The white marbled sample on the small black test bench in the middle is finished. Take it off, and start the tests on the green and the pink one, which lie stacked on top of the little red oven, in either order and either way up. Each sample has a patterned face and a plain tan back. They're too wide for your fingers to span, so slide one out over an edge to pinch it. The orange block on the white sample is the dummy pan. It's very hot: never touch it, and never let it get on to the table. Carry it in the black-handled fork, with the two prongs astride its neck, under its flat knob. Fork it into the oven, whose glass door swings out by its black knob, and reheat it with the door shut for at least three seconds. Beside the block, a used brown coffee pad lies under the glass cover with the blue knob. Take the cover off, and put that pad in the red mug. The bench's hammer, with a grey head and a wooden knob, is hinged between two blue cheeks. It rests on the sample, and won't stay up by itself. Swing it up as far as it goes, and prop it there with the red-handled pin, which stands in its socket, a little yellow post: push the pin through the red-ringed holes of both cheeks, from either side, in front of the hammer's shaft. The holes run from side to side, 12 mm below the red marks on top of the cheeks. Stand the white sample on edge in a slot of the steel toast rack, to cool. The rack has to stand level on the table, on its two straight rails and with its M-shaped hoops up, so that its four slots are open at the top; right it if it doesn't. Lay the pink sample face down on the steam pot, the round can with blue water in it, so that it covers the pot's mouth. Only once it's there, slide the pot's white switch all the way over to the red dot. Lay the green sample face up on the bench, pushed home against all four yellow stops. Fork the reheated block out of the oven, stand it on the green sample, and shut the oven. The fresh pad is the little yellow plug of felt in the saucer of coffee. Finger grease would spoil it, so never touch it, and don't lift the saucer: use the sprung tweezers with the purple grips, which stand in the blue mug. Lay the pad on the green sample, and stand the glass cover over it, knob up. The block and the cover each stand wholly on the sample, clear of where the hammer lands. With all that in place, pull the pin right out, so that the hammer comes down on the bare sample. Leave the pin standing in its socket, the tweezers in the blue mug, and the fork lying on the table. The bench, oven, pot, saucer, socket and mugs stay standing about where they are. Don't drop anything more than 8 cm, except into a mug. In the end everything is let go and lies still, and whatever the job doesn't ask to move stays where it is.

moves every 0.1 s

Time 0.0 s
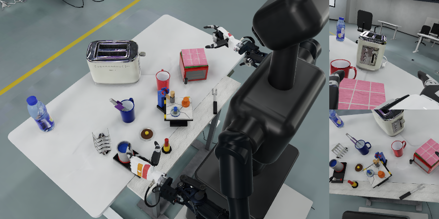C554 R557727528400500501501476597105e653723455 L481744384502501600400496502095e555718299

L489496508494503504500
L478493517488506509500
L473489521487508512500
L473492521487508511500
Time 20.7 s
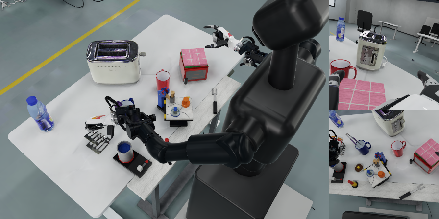C554 R557727528400500501501476597105e653723455 L430768414477592468418500558080e500706358

hold
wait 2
L500485499502500500490
L500470498504499499490
L496471494510496498490
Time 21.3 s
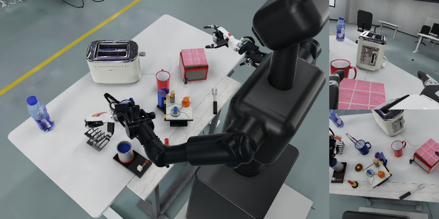C554 R557727528400500501501476597105e653723455 L431762414480594473418499557080e498705354

L495481491515494496490
L497491488516494495490
L497494488516494496490e506512475
L497496488516494496490e509515478
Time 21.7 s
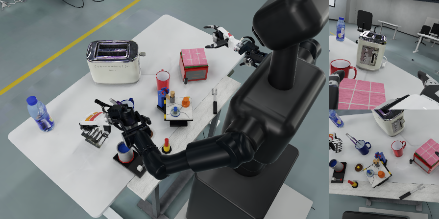C554 R557727528400500501501476597105e653723455 L430756412487599496413491548080e498707345

L501501489516494494490
L501501489516494494490
L499498489516494495490
L499499489516494495490
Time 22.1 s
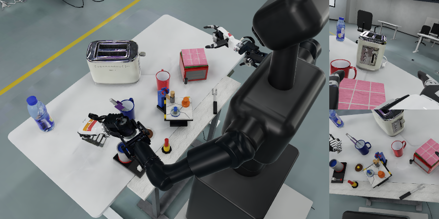C554 R557727528400500501501476597105e653723455 L430755409495598520408488537080e501711337

L499500490516494495490
L500501490516494495490e514514487
L500501490516495495490e515515489
L503505493516495494490
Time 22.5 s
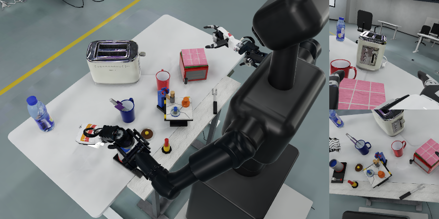C554 R557727528400500501501476597105e653723455 L429754405500590543404487526080e506715332

L503505493517494494490
L501503493517494495490
L501505492516495495490
L501505492516495494490
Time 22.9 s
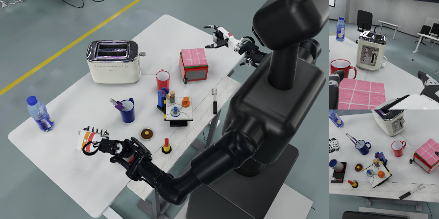C554 R557727528400500501501476597105e653723455 L429755402502576565402489515080e510719329

L501506491516494494490
L501507492517494495490
L501508493517494494490
L501510493516494494490
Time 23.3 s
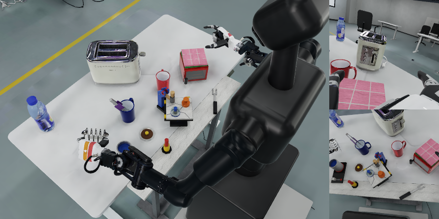C554 R557727528400500501501476597105e653723455 L428756399501557582400494505080e515722328

L500510493517494494490
L501512495511496496490
L501512498504498498490
L500508500503499499490
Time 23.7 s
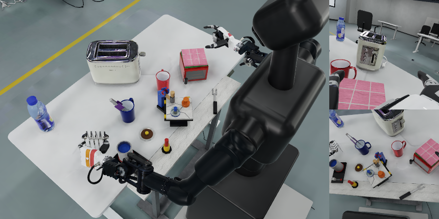C554 R557727528400500501501476597105e653723455 L429761397499546589400499500080e518724329

L499505499503499499490
L499505499
L499505500502499500490
L499504500503499500490
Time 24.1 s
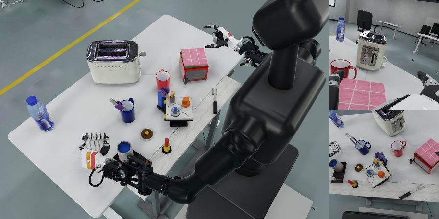C554 R557727528400500501501476597105e653723455 L428764397499543590400500499080e518725331

L499503500
hold
L499498501
L499497501
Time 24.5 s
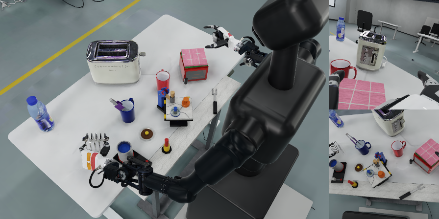C554 R557727528400500501501476597105e653723455 L428765397498542591400500498080e518725331

L499498500
L499498500
L499498500
L499498500
L499498500
L499498500
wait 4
L500502500
L500505500
L500507500
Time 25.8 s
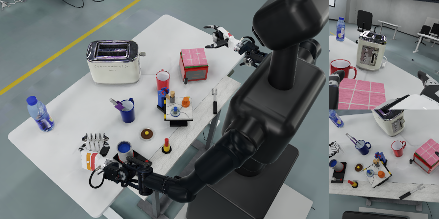C554 R557727528400500501501476597105e653723455 L428765397498542591400500498080e518725332

L501508501
L501505501
L501503501500500499519
L501502501500500500519
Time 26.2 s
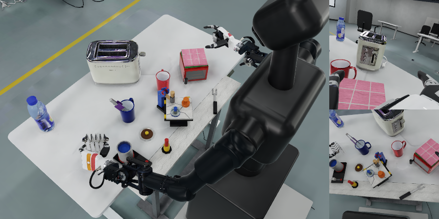C554 R557727528400500501501476597105e653723455 L428766397498542591400500498083e518725332

L501502501500500500515
L501502500500500499506
L501502500
L501502500
L501502500
L501502500
hold
L501502500
L501502500
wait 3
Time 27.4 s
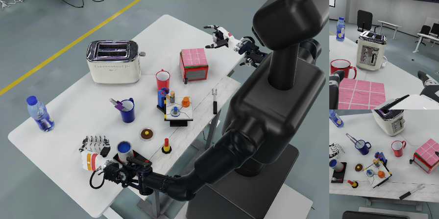C554 R557727528400500501501476597105e653723456 L428767397498541591400500498088e518725332

R498503497505497494490 L501496491
R495506493509494489490 L501492481
R494507492510492487500 L499484477
R494507492511492486500 L499479479
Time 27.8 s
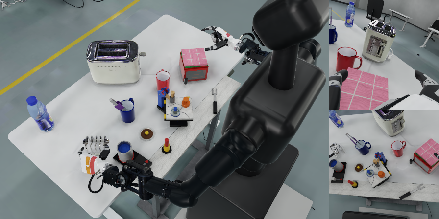C554 R555729526401516493488465593097e655720459 L428762391498541591400501498088e519725327

R495507493511493486500 L500470488
R494506492510493487500 L500466495
R496502495506495493500 L500477499
R496503495507495492493 L500492498
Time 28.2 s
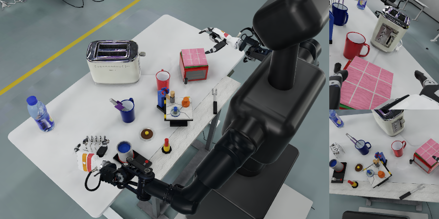C554 R553732523406532488474457586095e657716463 L428752390498541591400500498088e520723322

R494506493510493488493 L500500498
R493505492511492487494
R493505492510492487500
R494506492510492487494
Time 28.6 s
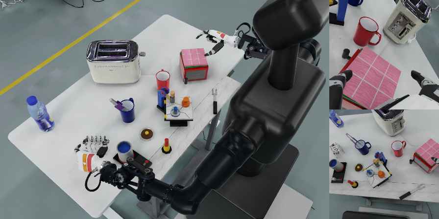C554 R551735520416552485456451576085e658711468 L428752389498541591400501498088e520723322

R494505492511492487500
R493505492511493487495
R493505492511493487500
R493505492511492487495
